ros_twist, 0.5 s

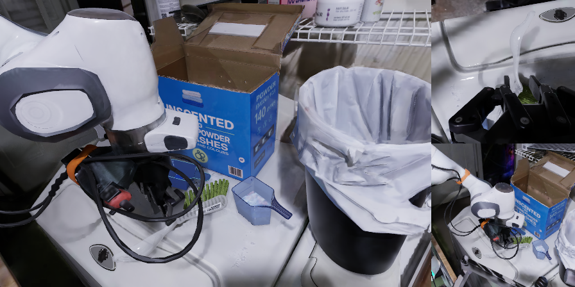R 366 -206 71, 0 2 -100, 12 99 2, 38. Camera 195 -501 443, 62 54 -57, 61 -79 -8

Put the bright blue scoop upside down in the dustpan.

twist: {linear: {x: 0.071, y: 0.039, z: 0.037}, angular: {x: 0.18, y: 0.08, z: -0.68}}
gripper: {position: 0.052}
